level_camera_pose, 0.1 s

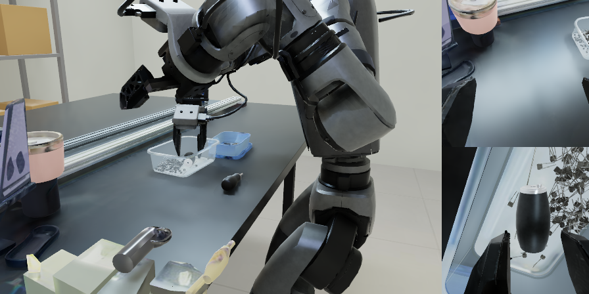R -70 242 777, -4 99 -11, -100 -4 4, 39. L -84 73 467, -59 56 58, 68 -4 73, 80. Camera 269, 0 28 96, 100 0 0
R483561444496599489400496504039 L479518367441556558568496573080

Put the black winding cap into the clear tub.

R482559442494599486400494502039
